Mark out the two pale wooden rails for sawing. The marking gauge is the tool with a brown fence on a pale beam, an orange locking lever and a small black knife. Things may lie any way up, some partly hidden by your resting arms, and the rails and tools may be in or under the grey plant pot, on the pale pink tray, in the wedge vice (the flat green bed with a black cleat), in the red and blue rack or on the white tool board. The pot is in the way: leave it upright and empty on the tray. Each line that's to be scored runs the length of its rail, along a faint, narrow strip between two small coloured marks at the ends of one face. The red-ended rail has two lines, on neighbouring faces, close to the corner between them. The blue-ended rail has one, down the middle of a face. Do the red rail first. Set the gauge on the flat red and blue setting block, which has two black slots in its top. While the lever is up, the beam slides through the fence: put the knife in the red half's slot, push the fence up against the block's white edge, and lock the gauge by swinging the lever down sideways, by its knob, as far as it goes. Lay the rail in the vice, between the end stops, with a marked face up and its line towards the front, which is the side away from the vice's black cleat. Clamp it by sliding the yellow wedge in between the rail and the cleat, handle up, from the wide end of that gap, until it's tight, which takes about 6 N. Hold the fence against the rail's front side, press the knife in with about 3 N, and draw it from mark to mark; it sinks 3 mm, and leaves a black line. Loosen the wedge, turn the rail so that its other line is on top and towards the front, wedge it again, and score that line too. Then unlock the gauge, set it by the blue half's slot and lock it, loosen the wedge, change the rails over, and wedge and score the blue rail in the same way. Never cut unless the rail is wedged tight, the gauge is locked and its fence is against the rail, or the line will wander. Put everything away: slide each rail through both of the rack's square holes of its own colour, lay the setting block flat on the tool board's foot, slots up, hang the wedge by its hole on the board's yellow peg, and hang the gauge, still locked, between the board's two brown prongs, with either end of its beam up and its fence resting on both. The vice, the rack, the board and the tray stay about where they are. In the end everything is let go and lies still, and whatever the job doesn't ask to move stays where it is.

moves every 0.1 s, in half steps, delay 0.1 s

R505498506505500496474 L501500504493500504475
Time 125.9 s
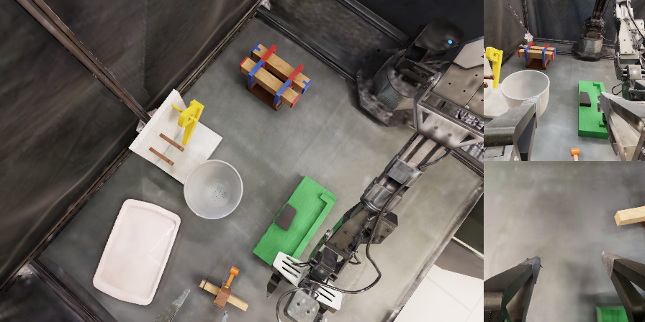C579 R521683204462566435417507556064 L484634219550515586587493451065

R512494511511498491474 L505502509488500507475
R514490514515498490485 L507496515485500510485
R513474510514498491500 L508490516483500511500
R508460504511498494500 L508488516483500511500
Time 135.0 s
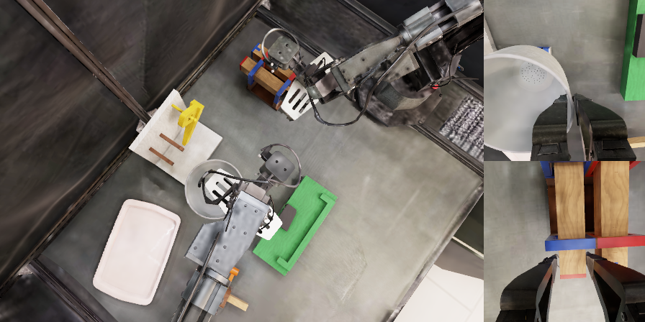C579 R527675324474594522563499578028 L496667259493600506576509435005

R499500498500498500473
hold
hold
hold
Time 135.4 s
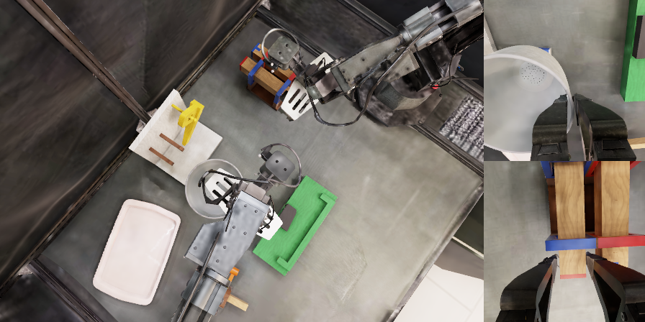C579 R527675324474594522563499578028 L496667259493600507576509435005

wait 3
R503498497 L497468497
R505496493 L496440495
R511496491 L479428486
R515496487 L460434476
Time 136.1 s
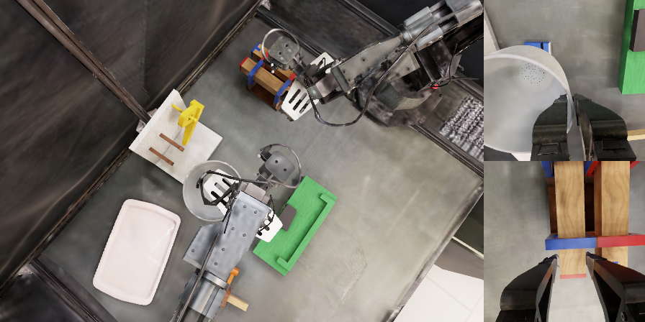C579 R528675323474594522562499578028 L495662258493600505576509435005

R517498486 L450448471
R517500486 L436470462
R518500488 L431484456
R518498488 L432492455
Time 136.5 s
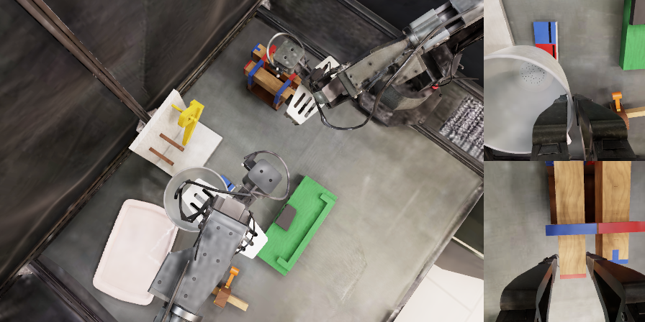C579 R530675321474594522562499578028 L487654252494600507575509435005

R520498486 L432498455
R520498486 L429504455
R520500486 L432508455
R518500488 L431512456
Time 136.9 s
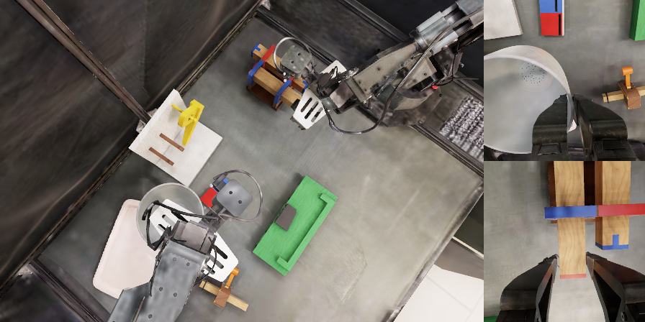C579 R533675319474594522562499578028 L475652244494600507575509435005

R518500488 L432516455
R518500488 L433520456
R520500486 L433524456
R523498484 L432530455
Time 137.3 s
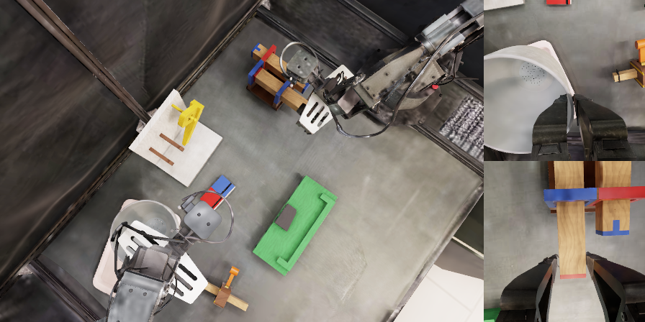C579 R536675316474594522562500578028 L464653236494600508575510435005

R524500483 L436530457
R526500484 L441546460
R526500484 L444558463
R526500484 L452562467
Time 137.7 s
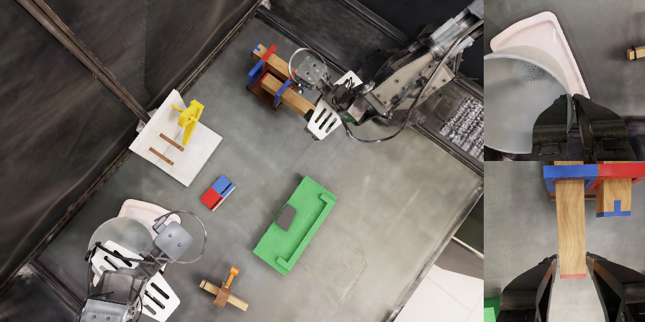C579 R540675313473594521562500578028 L453658229494599508575510435005

R529500482 L469552478
R532500479 L487544490
R535502477 L497534497
R537502475 L499532498
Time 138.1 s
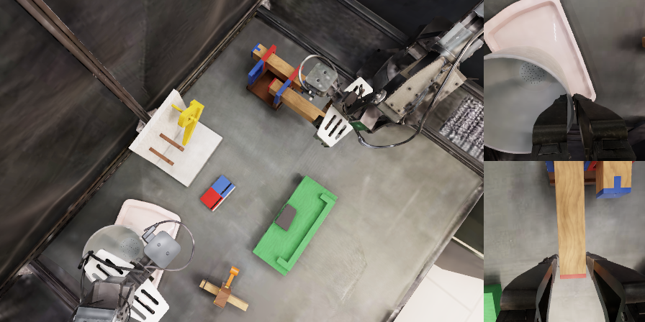C579 R545674309473594521562500578028 L448664226494599509576510435005

R535502477 L497530497493500501495
R530500480 L497528497493500501495
R526500484 L497526497494500499495
R516502492 L499524496494500499495
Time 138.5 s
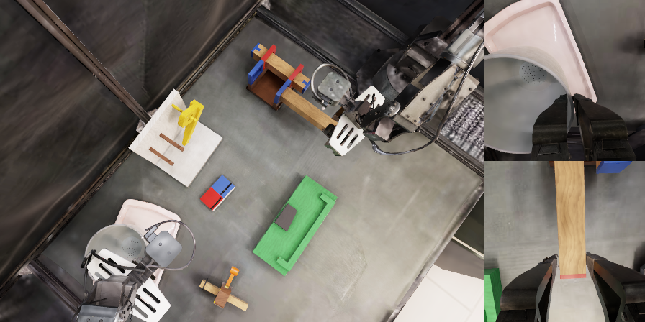C579 R550675305473594521562500578028 L448666226494599509576510435005

R512502493 L499522496493500501495
R513502494 L499518496493500501495
R516502492 L499518496493500501495
R516502492 L497516497494500499495
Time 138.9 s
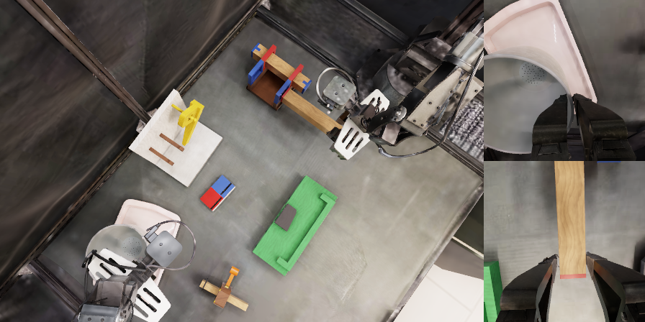C579 R552675303473594521562500579028 L448666226494599509575510435005

R516502492 L499518496493500501495
R512502496 L497514497
R506502498 L497508497
L499504498
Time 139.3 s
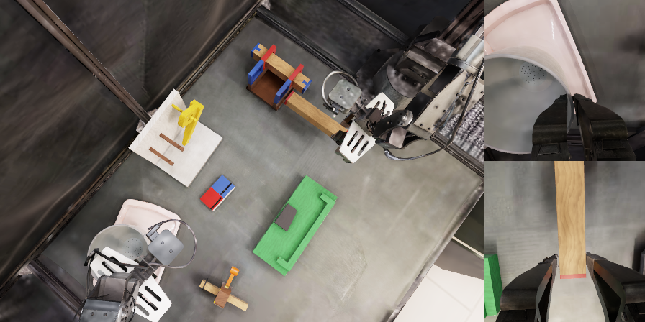C579 R554675302473594521562500579028 L448668226494600507575509435005

L499502498499498498528
L500502500500498500528
L500500500500500500521
L500500500500500500505
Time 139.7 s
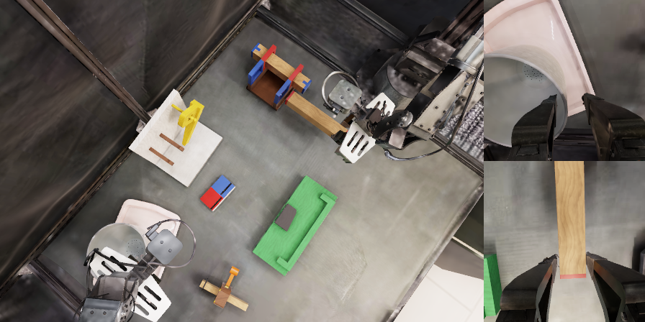C579 R555675302473594522562500578028 L448668226494600506576509435030

hold
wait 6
R522498482494500499490 L500470500
R544496462490500498490 L500440500
R540496467492498496490 L501442504
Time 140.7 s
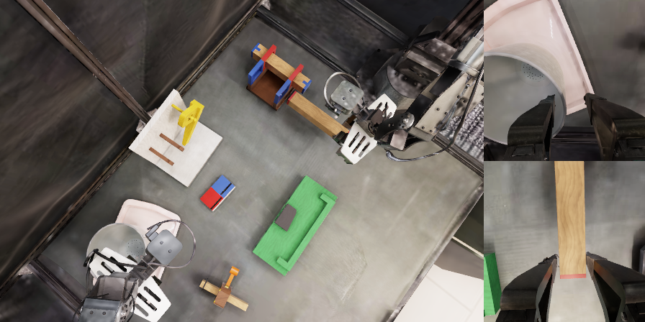C579 R557675300474594521563500578028 L448667225494600505576508435032

R528490472481498492490 L519436510518498500525
R521486475467502488490 L535430515528496500525
R513488481472502492490 L533444515526498500515
R510490490477502491490 L547456516526498500500
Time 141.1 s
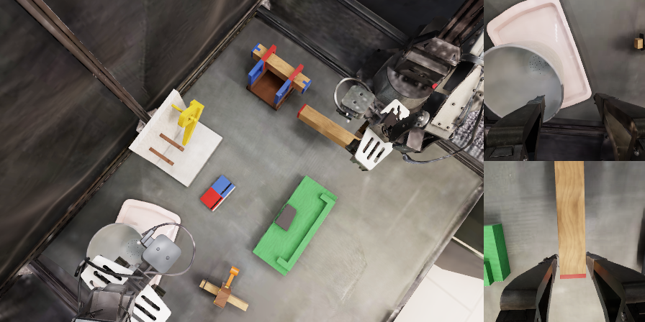C579 R562673294477597508562508578028 L450658225493599512577513438056

R509490492476500489490 L562462519530494502500
R508488491473502489490 L575462519533496502500
R506488492473502489490 L581466517530500502500
R505486491473502489490 L578472516528498503500
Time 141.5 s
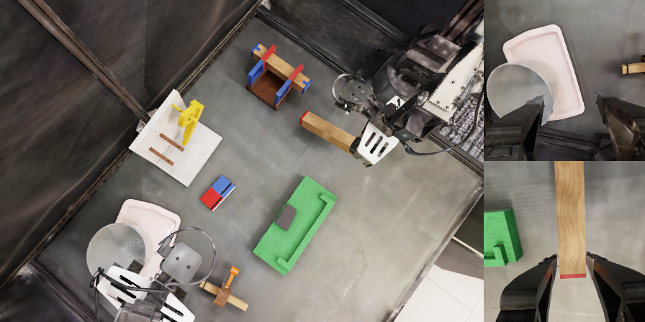C579 R563670291483598493563517576028 L460652228491596528580523445057

R504484489471502487490 L582472518528498503500
R503490495480502491490 L560478516523500502500
R502490493480502491490 L562478519521500501500
R502486490477502491490 L569474524524496501500
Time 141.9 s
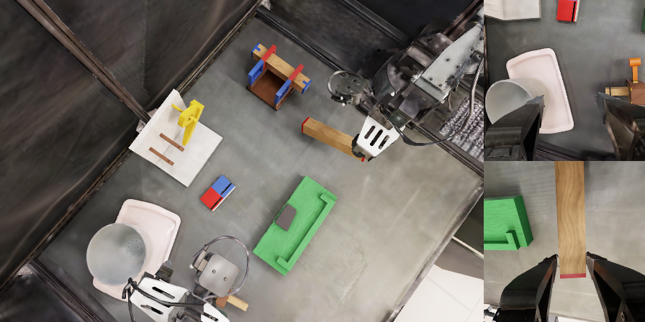C579 R564666289488597478564524573028 L472649229489591540581532451057

R500482490473502489490 L584472524527498501500
R501488494481502492490 L566476518521500501500
R499486493480504491490 L565476519521500501500
R501484489478502489490 L570474523524496501500
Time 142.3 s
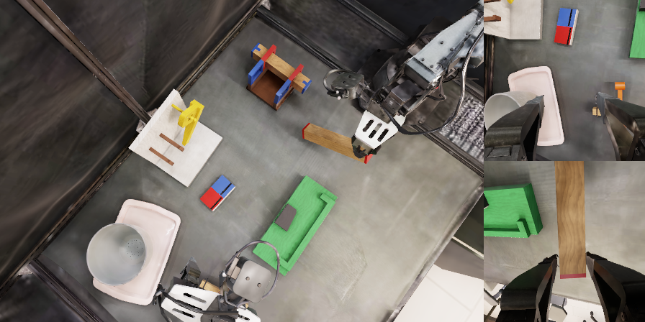C579 R563663287493594465565531569028 L483647232487585550582538457057

R500480490474502487490 L587472524527496501500
R499486493480502491490 L566476518520500502500
R497482490478502492490 L565476519520500502500
R497478487474502490490 L570474523524496501500
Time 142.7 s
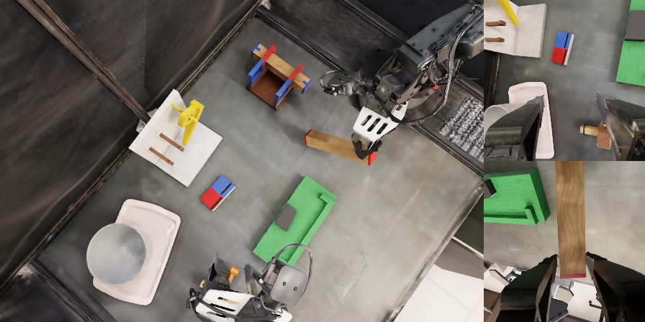C579 R563659286498589454567536565028 L495645235484579559583544464057

R494474487470502488490 L586472523527496501500
R495482491478504492490 L568474517521500501500
R496480488478504492490 L566474518521498501500
R496474485474500490490 L572472521524496498500
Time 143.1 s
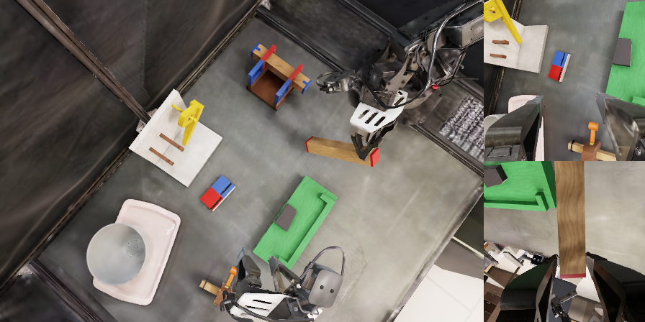C579 R563655284502582442569541560028 L506644238481571568583549472057

R494472487470502488490 L585472521528496500500
R492478491478504492490 L567474515523500499500
R493476488478504492490 L565474516523498499500
R493472485474500490490 L572470521524496498500
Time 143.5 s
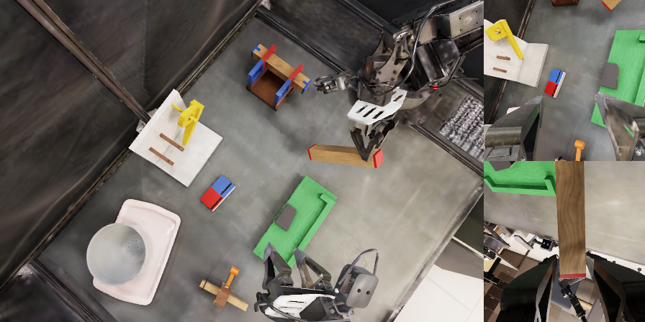C579 R563651282506573432571545554028 L517643240479562575583552480057

R490468485470502488490 L584470524527494498500
R488474489477502493490 L564470515522498498500
R489472486477502493490 L564470518524498498500
R489466483474502493490 L570468523529496497500
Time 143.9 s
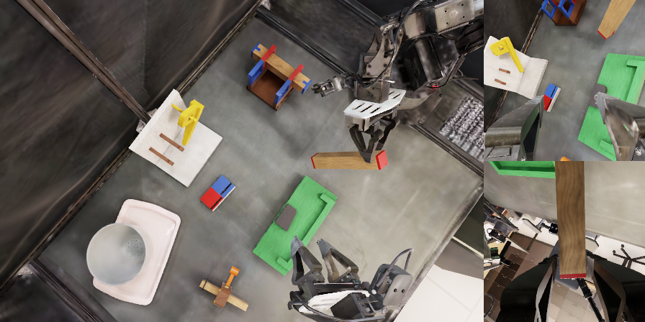C579 R562647280510563423574547549028 L529642244476553581583555488057

R486462483470502491490 L584466524532494497500
R486470489475504495490 L564468515524496498500
R486466489472504494490 L562466519526496497500
R486460486469504494490 L568466527532494497500
